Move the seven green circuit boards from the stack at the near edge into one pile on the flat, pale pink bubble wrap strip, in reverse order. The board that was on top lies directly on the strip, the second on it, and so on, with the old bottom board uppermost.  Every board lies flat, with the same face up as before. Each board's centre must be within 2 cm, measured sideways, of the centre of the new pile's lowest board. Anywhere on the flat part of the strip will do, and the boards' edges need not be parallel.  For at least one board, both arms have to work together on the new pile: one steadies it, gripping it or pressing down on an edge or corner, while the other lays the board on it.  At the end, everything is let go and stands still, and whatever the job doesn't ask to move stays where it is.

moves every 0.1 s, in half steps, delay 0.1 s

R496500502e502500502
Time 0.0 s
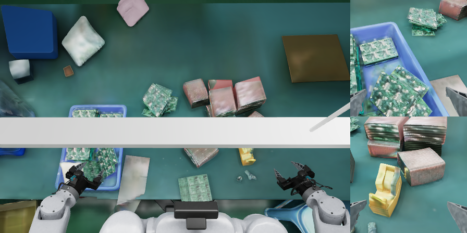C568 R610774305471558576594500535082e605706188 L407777306529561574593499464083e403690198

R482502511500494500500e511502512
R461502524500486500500e523504523
R442502537500478500500e536504538
R424502545500470500500e544504552
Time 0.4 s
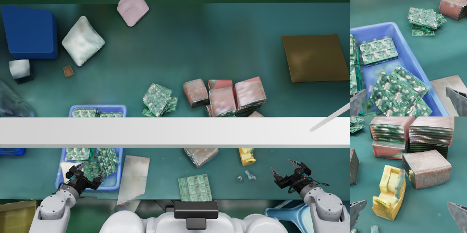C568 R605774307467558574591500541082e608706191 L407777306529561574593499464083e403690198

R408502548498464498500e551504564
R392502547498460496500e553502576
R378500541500456496500e554498588
R369502534500452494500e552494600
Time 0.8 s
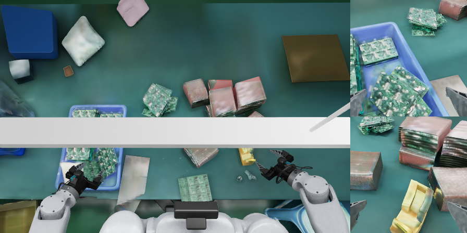C568 R587775316451560564579499561082e618707204 L407777306529561574593499464083e403690198

R363502524498448490500e547490612
R360504512497444488500e541486622
R362504498499442486500e532478631
R369508484499442482500e520470633
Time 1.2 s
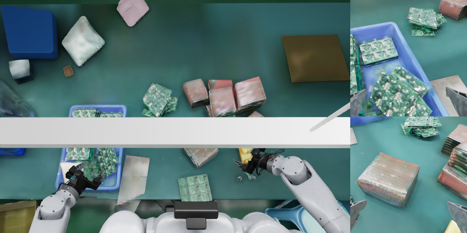C568 R560776320436564542552496585082e626704226 L407777306529561574593499464083e403690198

R379514469499442480500e506464636
R392520455499442478500e492460632
R407526444499442476500e480454631
R428522447503444472500e468446626
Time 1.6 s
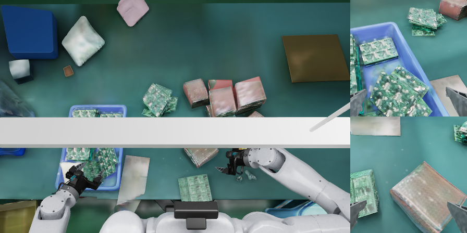C568 R540779314434572519520493598082e628699249 L407777306529561574593499464083e403690198

R443524444503446472500e455444618
R459528440503448472500e447444608
R475530443503452472500e438444597
R490528448503456472500e434446585
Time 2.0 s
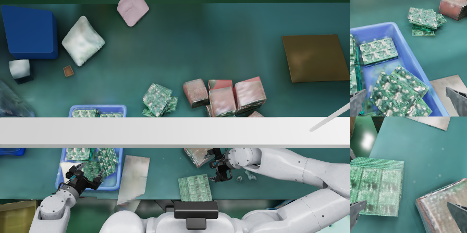C568 R528784303446584497481491598082e620688272 L407777306529561574593499464083e403690198

R502526454505460472500e433450571
R510524460505464474500e435454559
R515520467503468478500e438460549
R517518475503472480500e444466539
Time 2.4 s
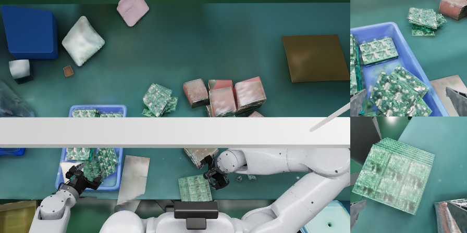C568 R528789294465593487454495589082e607679287 L407777306529561574593499464083e403690198

R517514481503478484500e453474530
R513510485503484488500e465480520
R508504492502490492500e478488511
R504502496e490494504
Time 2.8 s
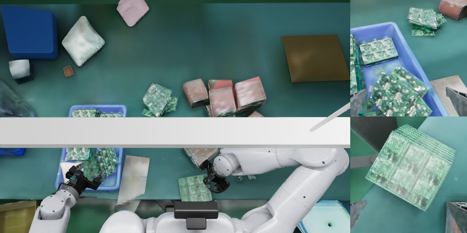C568 R531792290478596484440499580082e598673293 L407777306529561574593499464083e403690198

hold
hold
hold
hold
R504508500500506500460 L510502498496500494460
